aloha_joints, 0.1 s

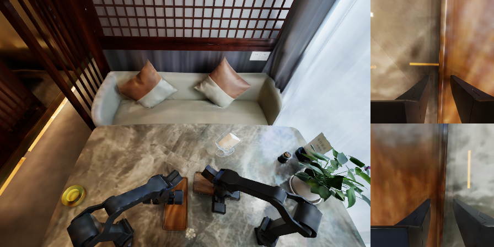R joints 48 92 51 -49 0 149, 172 -118 23, 1 0 -100, -98 19 -1, 25. L joints -47 84 43 -47 0 -46, 150 145 21, 1 -2 -100, -3 -100 2, 25. Camera -42 61 877, 63 -2 -78, -1 -100 2
[-0.828, 1.466, 0.749, -0.826, 0.004, -0.799, 0.29, 0.841, 1.606, 0.896, -0.850, 0.006, 2.600, 0.29]

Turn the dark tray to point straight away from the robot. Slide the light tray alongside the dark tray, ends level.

[-0.826, 1.470, 0.744, -0.819, 0.010, -0.797, 0.30, 0.841, 1.608, 0.891, -0.843, 0.006, 2.600, 0.30]
